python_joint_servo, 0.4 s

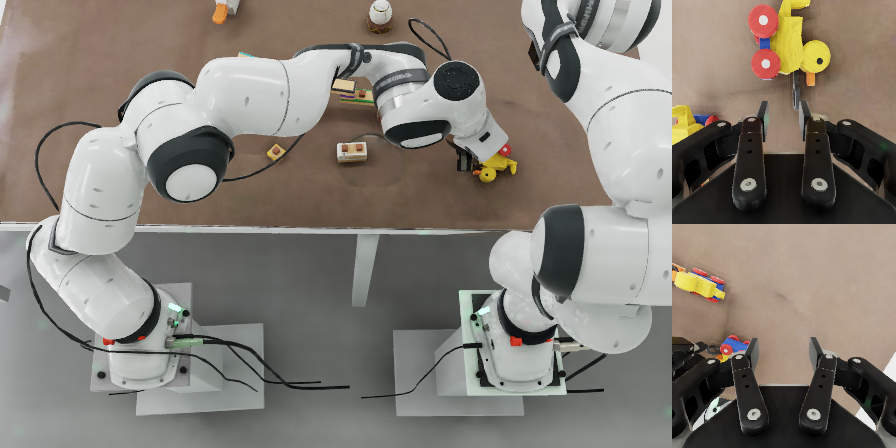R joints -22 -28 14 -137 10 116 -32, 437 -435 217, 12 3 -99, 34 -94 2, 56. L joints -47 34 -28 -90 25 137 15, 316 -294 66, 15 -27 -95, -98 8 -17, 32. Camera -275 -21 1153, 36 0 -93, 1 -100 0
right.servo_j([-0.386, -0.492, 0.246, -2.385, 0.169, 2.023, -0.562])
right.gripper.move(0.056)
left.servo_j([-0.824, 0.594, -0.482, -1.569, 0.437, 2.387, 0.262])
left.gripper.move(0.032)

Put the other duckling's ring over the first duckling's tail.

right.servo_j([-0.387, -0.492, 0.246, -2.385, 0.172, 2.024, -0.562])
left.servo_j([-0.861, 0.538, -0.449, -1.650, 0.491, 2.435, 0.160])
